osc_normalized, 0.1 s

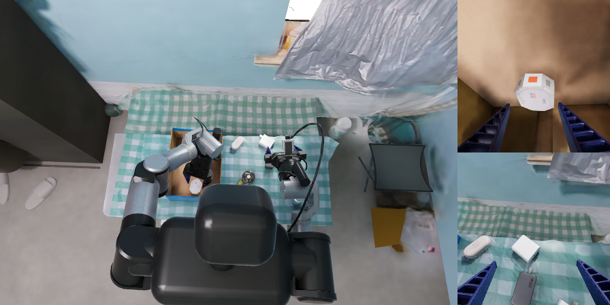R 437 -221 165, 80 13 -59, 15 -99 -1, 103. L 289 143 42, -37 20 -91, -25 -96 -11, 65. Camera 27 -12 1341, 30 1 -95, 3 -100 0

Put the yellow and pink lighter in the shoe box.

[0.000, 0.000, 0.000, 0.000, 0.000, 0.000, -1.00, 0.003, -0.041, 0.121, -0.027, -0.048, -0.011, -0.25]
